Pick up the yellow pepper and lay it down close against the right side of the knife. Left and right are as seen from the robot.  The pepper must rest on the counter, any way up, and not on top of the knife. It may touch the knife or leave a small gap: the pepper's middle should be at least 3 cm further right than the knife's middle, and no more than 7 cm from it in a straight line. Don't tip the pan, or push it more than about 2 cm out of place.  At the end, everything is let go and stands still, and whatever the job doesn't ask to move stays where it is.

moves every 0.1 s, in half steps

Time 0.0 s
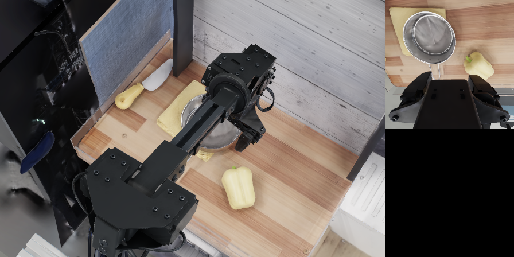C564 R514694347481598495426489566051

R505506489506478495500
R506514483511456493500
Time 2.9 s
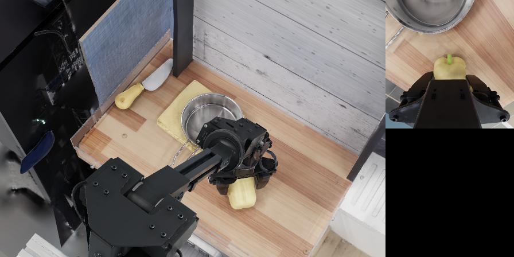C564 R519711334501600500401501485042

R498506498498500502488
R498506498498500502488
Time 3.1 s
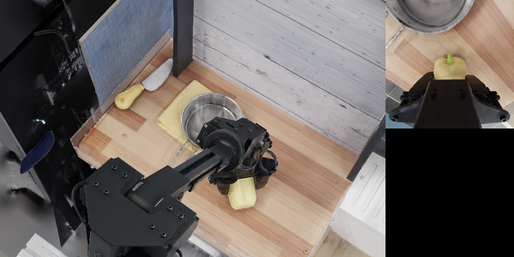C564 R519711334501600500401501485040

R500506498498500502488
R500504498498500500494
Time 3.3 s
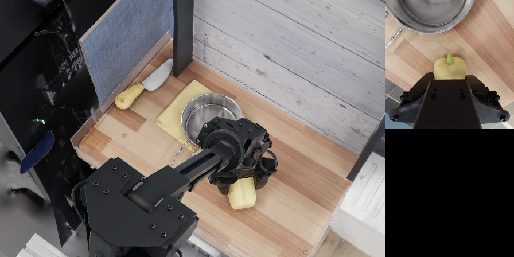C564 R519711334501600500401501485039

R500502500500500500494
R498504498498502502494
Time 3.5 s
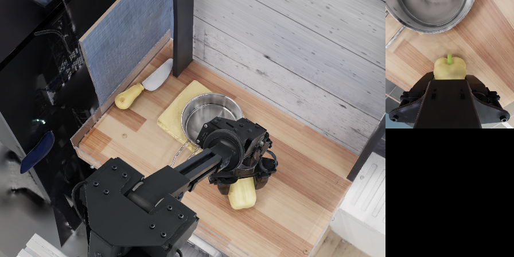C564 R519711334501600500401501485039

R498504500498500500504
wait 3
R500488498
R500476498
R500446504502506500500
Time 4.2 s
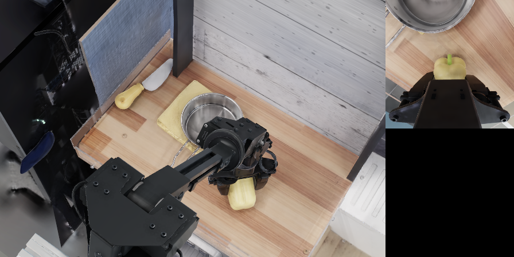C564 R519711333499600498401498485040

R497416506502512498500
R470416541506524495500
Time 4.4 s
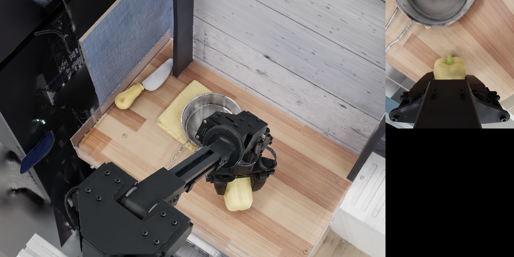C564 R518706333497600495400497493040

R445424572509532493500
R417456589506532495500
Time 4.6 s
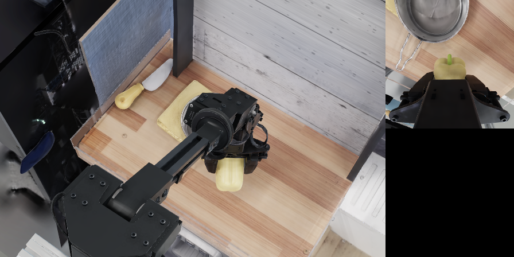C564 R513700339498600497400499508040

R401476597506534495500
R397488597504536498500
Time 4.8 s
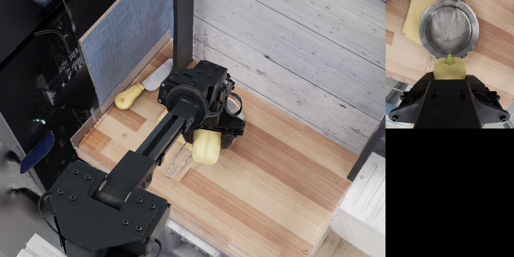C564 R507698346500600500402500520040

R397496593502536500500
R406502584500536500500
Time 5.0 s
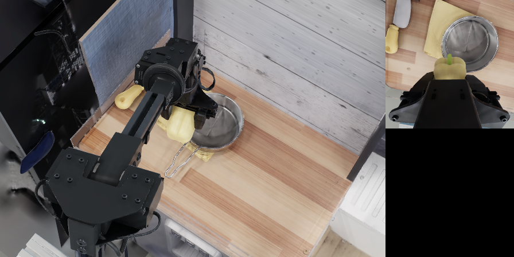C564 R497698357499600500408500539040

R413506575500534500500
R433520555502528498500
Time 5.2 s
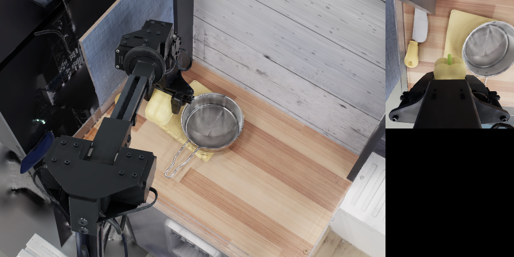C564 R491699363499600500413499549040

R454532537502524498500
R474528521502514500500
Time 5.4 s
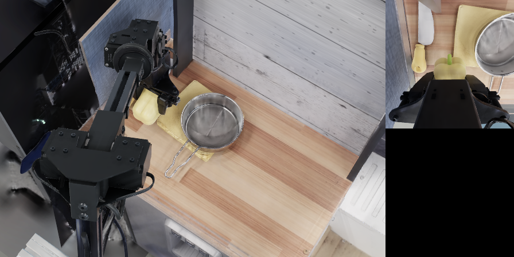C564 R487703365499600497418501557040

R487518513
R495502507
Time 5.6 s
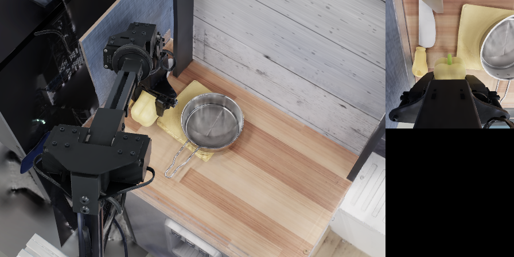C564 R486707366499600496418501558040

R499492506
R497488506
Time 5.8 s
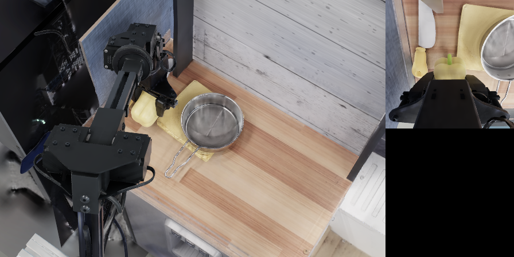C564 R486707366499600496419501558040

R495488507
R497488506
R497488506
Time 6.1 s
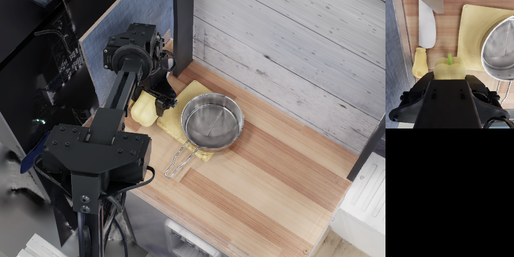C564 R486707367499600496419501558040

R499488506
R498492502
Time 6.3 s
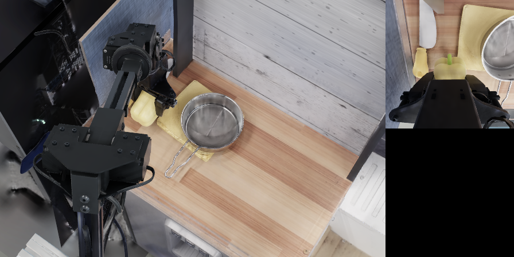C564 R486707367499600497419501558040

R498496502
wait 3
R500506504500496500500
R501514506500490500500
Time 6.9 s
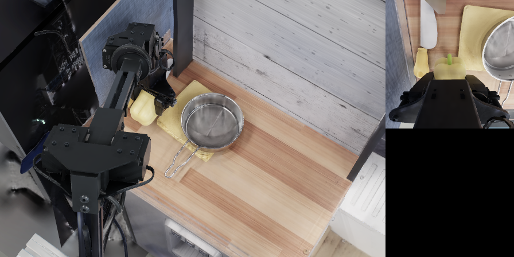C564 R486707367499600498419501558040

R501522506500490500500
R500528502500492500500
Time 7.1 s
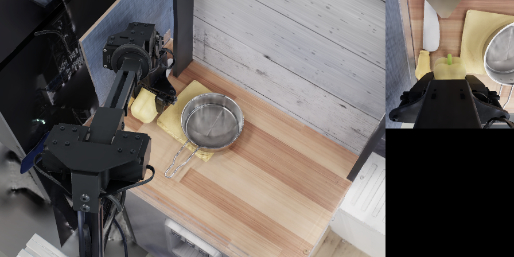C564 R486707368500600500418500557040

R500530498
R502526496
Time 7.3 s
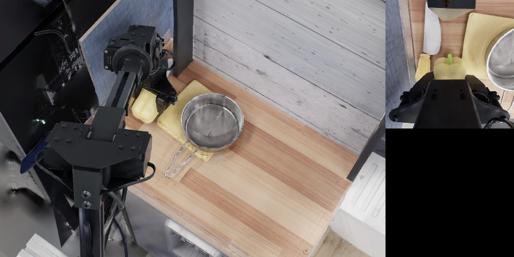C564 R486709369500600501417499556040

R500520496
R500516496
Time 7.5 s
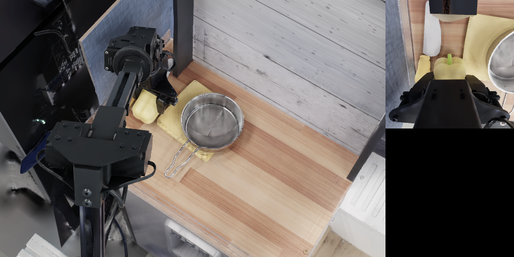C564 R486710370500600501417499556040

R500510496
R500508496
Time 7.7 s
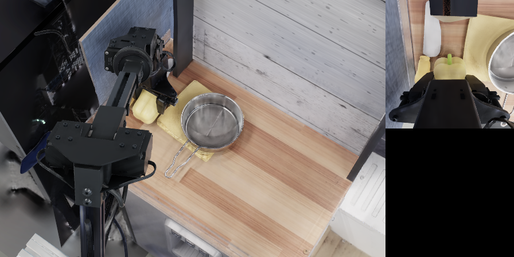C564 R486710370500600501417499556040

R500508496
R500508496
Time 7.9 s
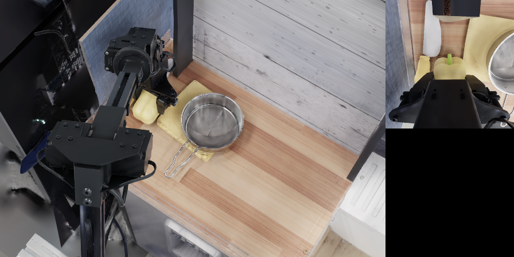C564 R486710370500600501417499555040

R500506498
R500504498
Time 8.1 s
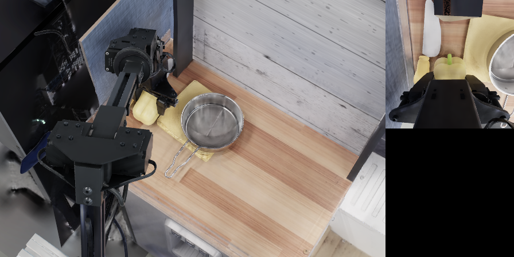C564 R486711369500600500417499555040

hold
hold
R506500497
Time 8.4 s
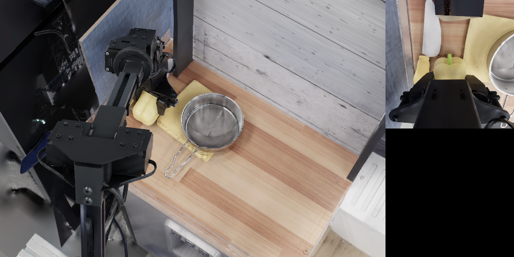C564 R486711369500600500416500555040

R512502497
R512502499
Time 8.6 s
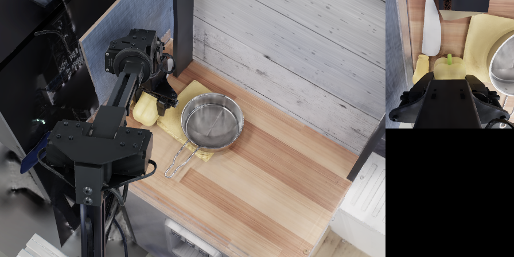C564 R486711369500600500416500554040

R510502499
R506502499
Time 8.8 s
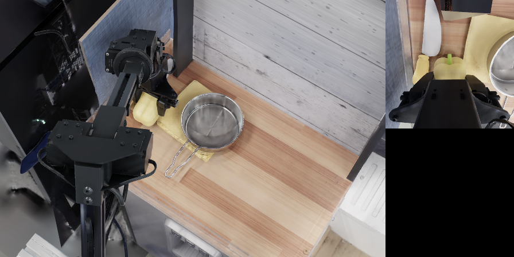C564 R486711369500600500415500553040

R504502500
R504500500
R504502500
R504502500
R504500500
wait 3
R504502498
hold
hold
R504500500
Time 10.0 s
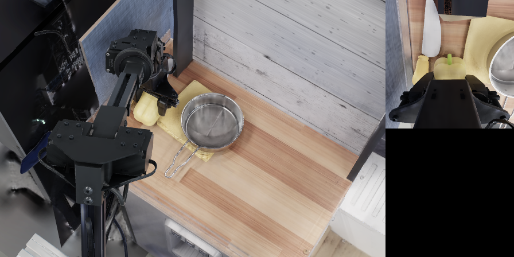C564 R486711369500600500415500553040

R502502500498500500514
R502502500498500500513
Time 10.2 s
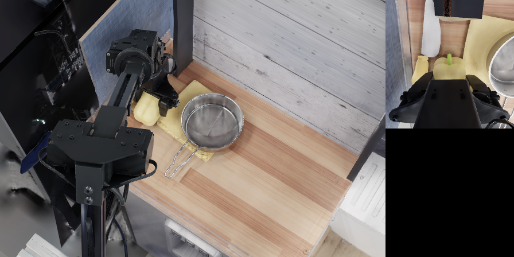C564 R486712369500600500416500554046

R502500500500500500509
hold
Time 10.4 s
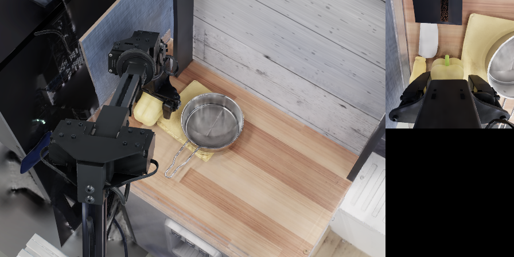C564 R487712369500600500416500554051

R498496500
hold
R498488504
R501476508
R501458508
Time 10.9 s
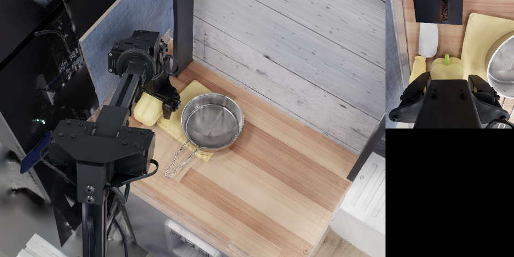C564 R487712369499600498416500554051

R498440504
R498428504
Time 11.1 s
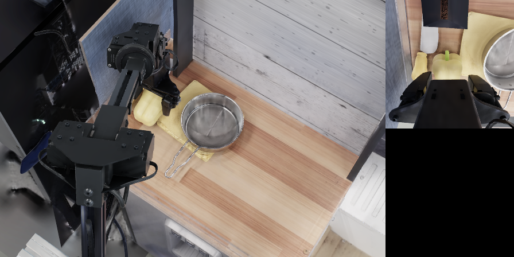C564 R487707369499600497416501554051

R499416506
R501432506
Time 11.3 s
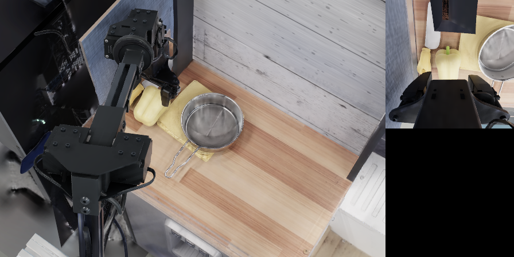C564 R487700369499600498416501554051

R501450506
R500472504
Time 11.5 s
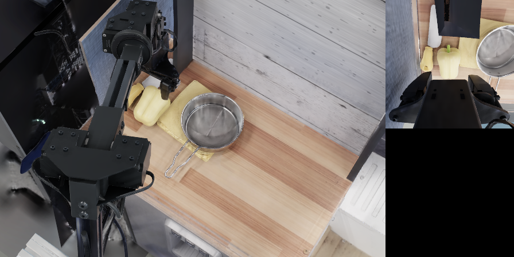C564 R487697369499600498416500554051

R500484502
R498490502
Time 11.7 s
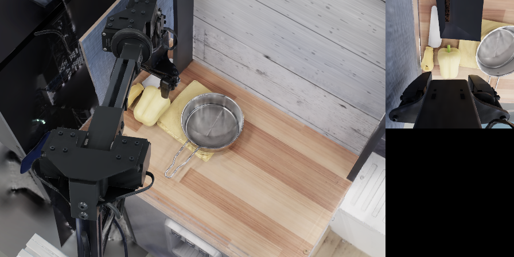C564 R487696369499600498416500554051

R498490502
R500492500
R500492500
R500494502
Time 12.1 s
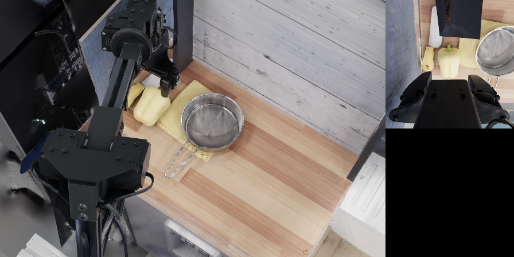C564 R487696369499600499416500554051

hold
hold
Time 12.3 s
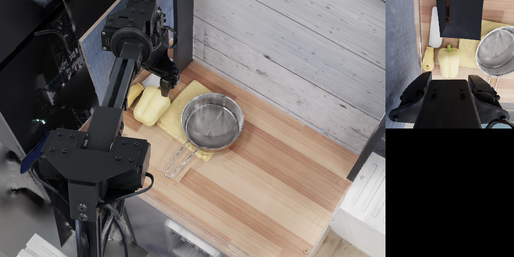C564 R487696369499600499416500554051

hold
hold
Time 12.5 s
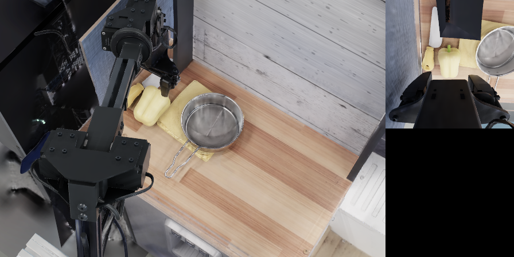C564 R487696369499600499416500554051

hold
hold
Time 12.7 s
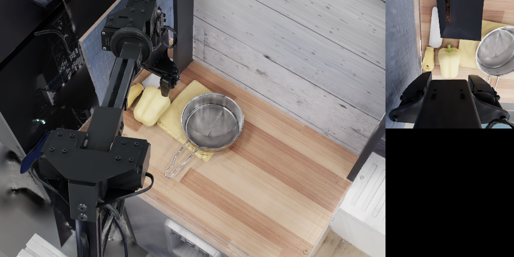C564 R487695370499600499416500554051

hold
hold
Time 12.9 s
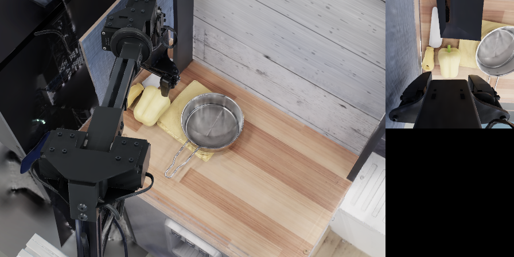C564 R487695370499600499416500554051

hold
hold
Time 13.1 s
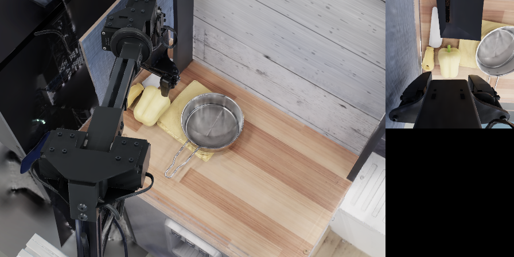C564 R487695370499600499416500554051

hold
hold
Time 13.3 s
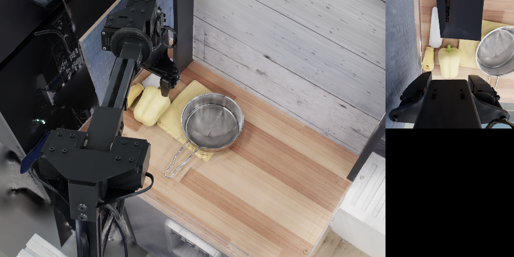C564 R487695370499600499416500554051

done
